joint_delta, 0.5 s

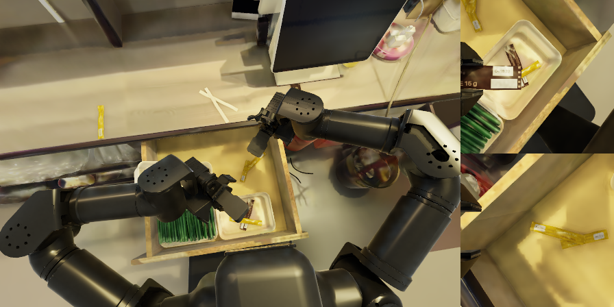R joints 69 -141 -59 -105 -10 12 72, 470 -159 6, 9 -11 -99, 64 76 -3, 41. L joints 83 132 90 -141 38 40 -70, 238 42 51, -30 -26 -92, -66 76 0, 27. Camera 202 32 772, 26 -4 -96, -15 -99 0

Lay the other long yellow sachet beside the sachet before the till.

R631456500514430677412499 L458276543514579656536490
